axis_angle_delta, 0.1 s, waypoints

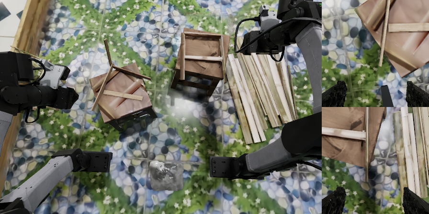R 427 -316 477, 31 4 -95, 5 -100 -2, 60. L 235 326 470, 31 -5 -95, -19 -98 -1, 61. Camera 81 -16 1005, 22 3 -97, 4 -100 -2

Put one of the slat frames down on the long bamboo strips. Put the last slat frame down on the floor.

right position: 3.5 0.9 -1.9; rotation: -0.02 -0.95 -0.31 4.6; gripper: 6.0
left position: -0.3 -0.9 -2.0; rotation: -0.15 -0.95 -0.29 2.8; gripper: 6.0
